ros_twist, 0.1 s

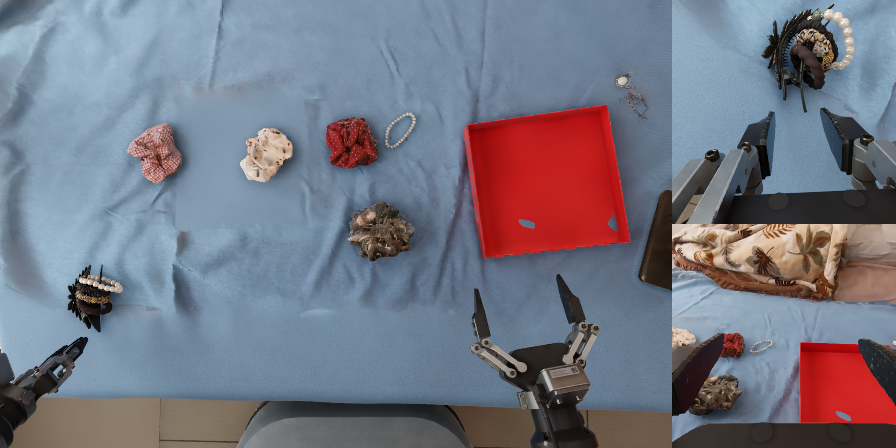R 421 -199 263, 95 17 -27, 18 -98 1, 100. L 296 463 86, 42 -8 -90, 43 -86 28, 35. Camera 459 -1 855, 5 4 -100, 1 -100 -4

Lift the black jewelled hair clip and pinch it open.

right_twist: {linear: {x: 0.000, y: 0.000, z: 0.000}, angular: {x: 0.00, y: 0.00, z: 0.00}}
right_gripper: {position: 0.100}
left_twist: {linear: {x: 0.048, y: -0.029, z: -0.125}, angular: {x: -0.34, y: 0.33, z: 0.03}}
left_gripper: {position: 0.034}
